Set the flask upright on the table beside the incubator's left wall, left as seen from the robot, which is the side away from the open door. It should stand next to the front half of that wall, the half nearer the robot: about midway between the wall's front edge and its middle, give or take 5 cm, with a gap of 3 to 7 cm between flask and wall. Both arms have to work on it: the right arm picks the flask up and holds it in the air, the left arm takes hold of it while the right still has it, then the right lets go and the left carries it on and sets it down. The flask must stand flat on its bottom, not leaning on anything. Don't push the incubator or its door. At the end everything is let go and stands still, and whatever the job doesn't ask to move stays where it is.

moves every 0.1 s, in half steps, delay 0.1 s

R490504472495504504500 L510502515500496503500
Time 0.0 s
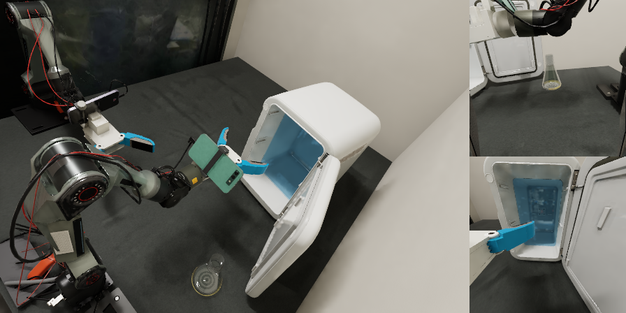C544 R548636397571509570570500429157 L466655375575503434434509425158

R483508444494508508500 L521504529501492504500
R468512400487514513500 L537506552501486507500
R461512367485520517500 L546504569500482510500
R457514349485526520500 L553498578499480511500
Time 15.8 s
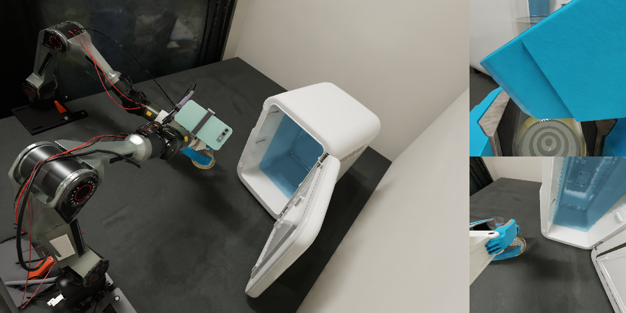C544 R520651417545554572585500447041 L525665412593525471470500405069

R500500500500500500519
R499508498 L504488505
R498516494 L506482511499498493490
R498518494 L506482511501498494490
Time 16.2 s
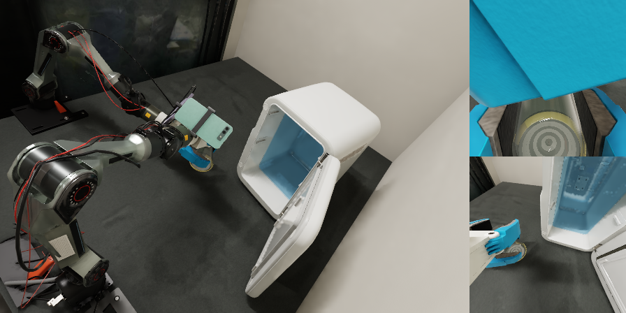C544 R521648418546551573585500447061 L524667410592527470469500405069

R498518494 L505484509
R482510471496498501526 L503488507
R467502447496498501526 L503490503
R452492423497498500525 L516492520500496497490
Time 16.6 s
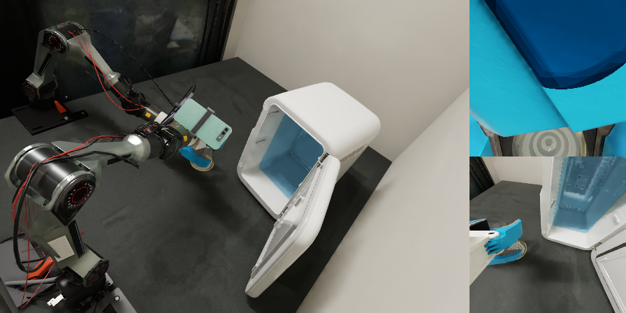C544 R519648416545552573585500447080 L525666410592526471470500405069

R445486411497498500514 L532492536500494497490
R451490421497498500506 L559496566499488498490
R461494436 L576506587500484500490
R477502462 L585518598501482504490
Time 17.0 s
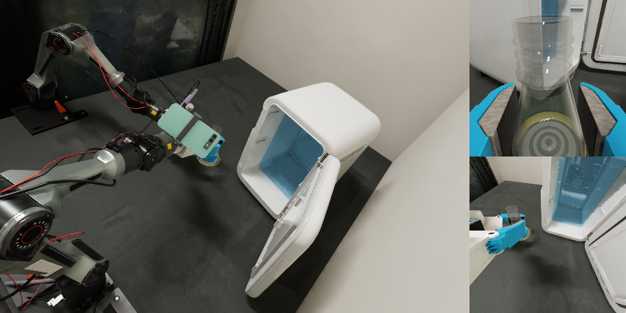C544 R511644403545551573585500447099 L531663417594522475474500403069

R489508480 L585530601501482507490
R495510491 L582540598501482507490
R498510494 L581546594499482506490
R499510496 L569558578501486504490
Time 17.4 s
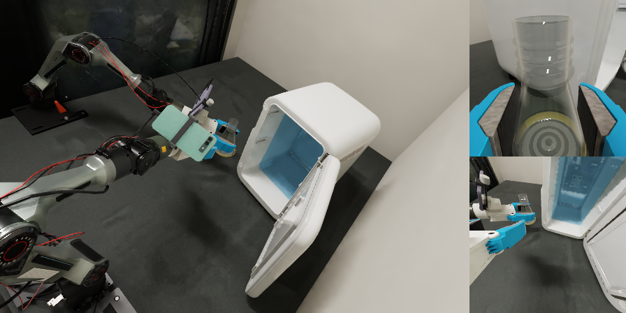C544 R509644400545552573585500448099 L546665434596522486485500401069

R499508496 L559568566501488504490
R499508496 L540572540502494506490
R500504497 L524570519502498506490
L509554505
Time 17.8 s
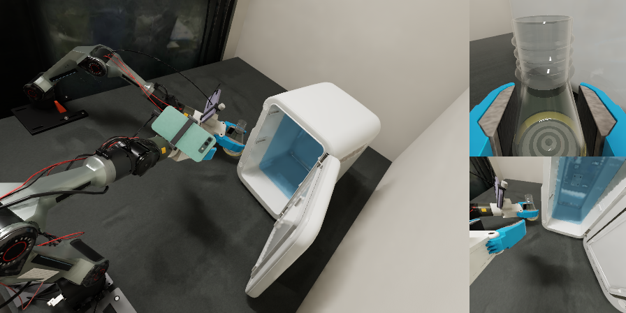C544 R509645400545552573585500448099 L556675446597524493492500400069

L503538495
L502520493
L502518493
L499518493
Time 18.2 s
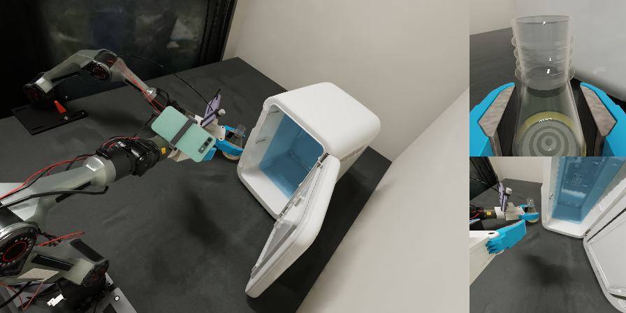C544 R509645400545553572585499448099 L557681447597524493492501400069

L499518493
L498518494500500503528
L498518494500500503528
L498518494498502504522
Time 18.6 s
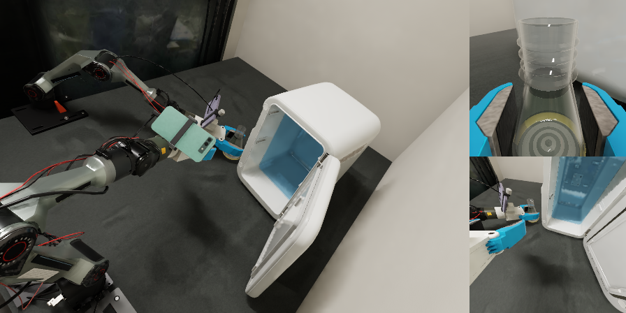C544 R509645400544553573585499448099 L557680447597523493493500400083

L497524493499502506500
L497526493501502507500
L496524495501500507500
L496522495501500507500
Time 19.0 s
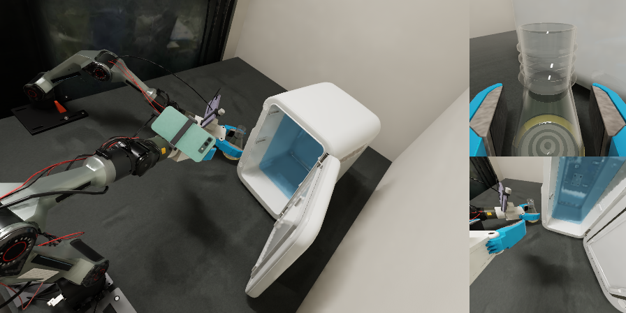C544 R509645400544553572585499448099 L557680447597522492492500400095

L467508498501500504515
L440492502501500502515
L405468507500500500512
L387440510499500496506
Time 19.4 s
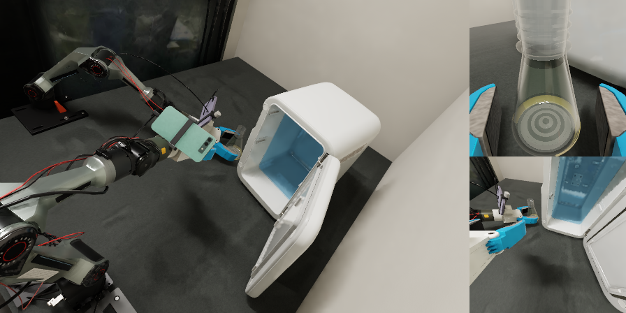C544 R509645400544553572585499448099 L550685446596528492492500400110

L395424511498500491500
L412424509498500488500
L448446506500500490500
L475468505
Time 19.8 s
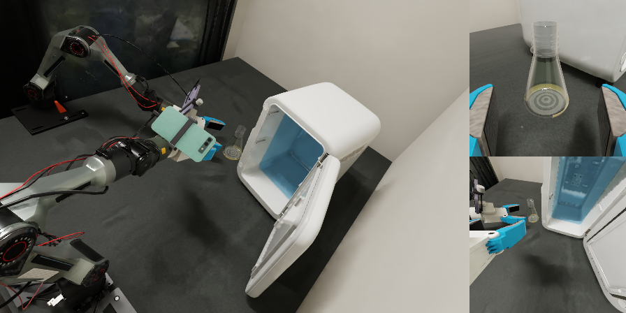C544 R509645400544553572585499448099 L534676448596526492492500400114

L491484502
L494488502
L497488503
L497486503
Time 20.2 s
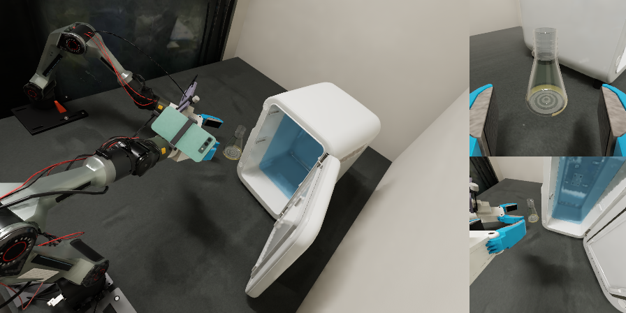C544 R509645400544553572585499448099 L532674448596525492492500400114

L500488503
L500492503
hold
hold
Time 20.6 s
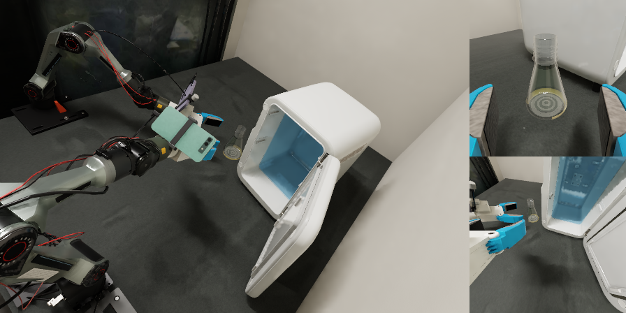C544 R509645400544553572585499448099 L532672448597524492492500400114

hold
hold
hold
hold
